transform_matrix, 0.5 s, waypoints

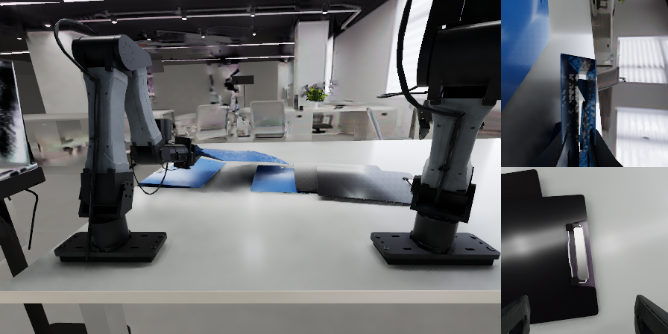R 221 -439 190, 60 -20 -77, -29 -96 2, 71. L 421 232 104, 89 -41 -20, 17 -12 98, 15. Camera -408 8 307, 95 5 -30, 4 -100 -3
right matrix: 0.741 -0.294 0.604 0.221 -0.215 -0.956 -0.201 -0.439 0.636 0.020 -0.771 0.190; gripper: 0.071
left matrix: 0.426 0.171 0.888 0.421 0.904 -0.118 -0.411 0.232 0.035 0.978 -0.205 0.104; gripper: 0.015

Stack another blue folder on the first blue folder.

right matrix: 0.759 -0.199 0.620 0.215 -0.157 -0.980 -0.123 -0.435 0.632 -0.004 -0.775 0.174; gripper: 0.072
left matrix: -0.022 0.192 0.981 0.392 0.995 -0.092 0.040 0.313 0.098 0.977 -0.189 0.128; gripper: 0.000
